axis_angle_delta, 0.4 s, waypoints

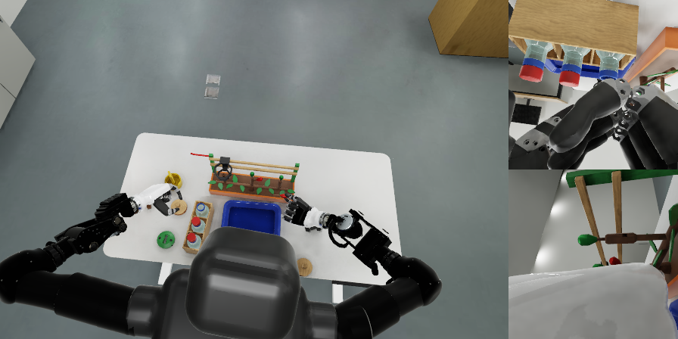R 408 -126 159, 72 67 19, 8 19 -98, 14, tips -36 137 188, -37 174 197, -41 131 146, -61 134 136, -82 139 129. L 339 236 170, -8 -84 -53, 99 -2 -13, 34, tips 52 110 186, 56 179 197, 56 125 144, 76 130 135, 97 134 126. Camera -5 -34 1180, 44 2 -90, 8 -100 2

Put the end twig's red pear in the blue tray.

right position: -4.1 2.6 -2.4; rotation: 0.77 0.51 -0.38 34.5; gripper: 0.0; thumb: 0.0 0.0 0.0
left rotation: 0.36 -0.85 -0.39 0.1; gripper: 3.9; index: 0.0 0.0 0.0
